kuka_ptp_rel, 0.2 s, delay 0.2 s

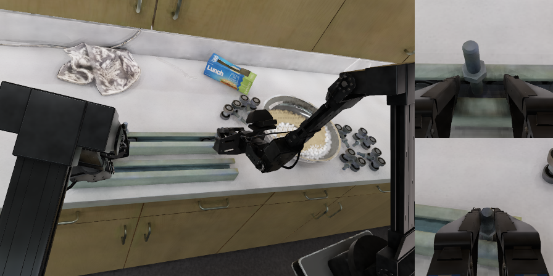R joints 7 45 38 4 -56 1, 476 -251 90, 89 3 -45, 2 -100 -2, 11. L joints -26 55 11 -26 -37 13, 538 93 50, 84 -12 -53, -15 -99 -1, 40. Camera 29 193 710, 51 -46 -73, -37 -88 30

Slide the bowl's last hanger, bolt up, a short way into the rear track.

R: PTP_REL {A1 4.85, A2 0.34, A3 -1.89, A4 5.67, A5 1.42, A6 -0.63}
R: GRIP(0.0)
L: PTP_REL {A1 -0.04, A2 0.10, A3 0.04, A4 0.02, A5 -0.21, A6 -0.11}
L: GRIP(40.0)
